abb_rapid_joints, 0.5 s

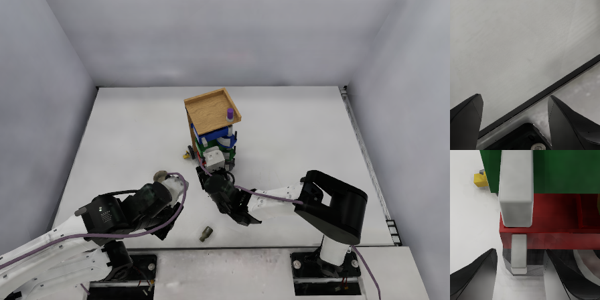R joints 64 104 46 37 40 13, 290 51 89, 89 36 -28, 38 -92 2, 34. L joints -58 47 42 -57 -10 -18, 109 170 121, 40 -29 -87, -59 -81 0, 48. Camera -109 9 852, 53 -2 -85, -2 -100 1
T_ROB_R: MoveAbsJ [63.8,104.5,45.9,37.0,39.6,13.3], vmax, fine, tool0;
T_ROB_R: g_MoveTo 34.4;
T_ROB_L: MoveAbsJ [-57.9,46.9,41.9,-57.1,-10.2,-18.4], vmax, fine, tool0;
T_ROB_L: g_MoveTo 48.5;

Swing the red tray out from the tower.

T_ROB_R: MoveAbsJ [63.5,103.1,44.9,37.7,37.9,12.1], vmax, fine, tool0;
T_ROB_R: g_MoveTo 0.0;
T_ROB_L: g_MoveTo 48.6;
